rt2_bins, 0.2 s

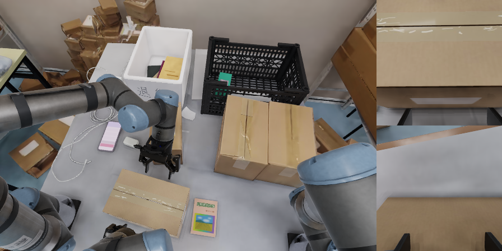R -12 123 136, 31 -4 -95, 13 99 0, 87. L 182 99 138, -55 8 -83, 14 99 0, 88. Camera -42 -47 902, 51 7 -86, 14 -99 0

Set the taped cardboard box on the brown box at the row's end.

0 130 127 127 128 128 128 1 126 129 127 128 128 128 0
